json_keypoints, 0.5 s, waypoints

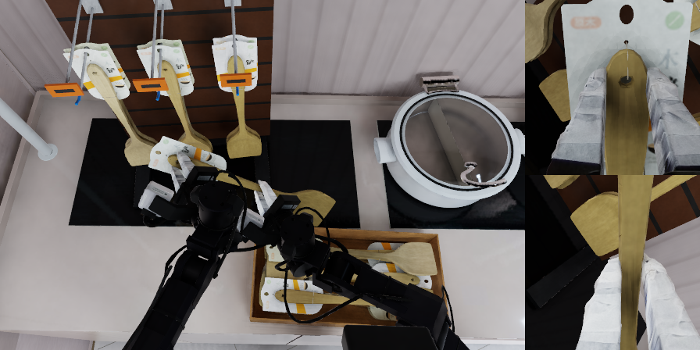R 385 179 283, 85 47 -24, 47 -49 73, 16. L 395 332 378, 82 54 -20, 49 -49 72, 25. Camera 72 161 1042, 42 2 -91, 3 -100 0
{"right": {"points": [283.4, 122.5, 310.9, 376.8, 188.0, 269.4, 394.0, 170.2, 295.8]}, "left": {"points": [297.0, 267.1, 401.8, 406.6, 320.5, 394.8, 384.3, 342.6, 362.0]}}

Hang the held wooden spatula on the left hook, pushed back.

{"right": {"points": [283.8, 122.3, 312.1, 368.9, 196.2, 257.9, 402.4, 161.6, 308.8]}, "left": {"points": [297.1, 267.0, 401.7, 400.5, 326.6, 385.5, 390.6, 336.4, 371.1]}}
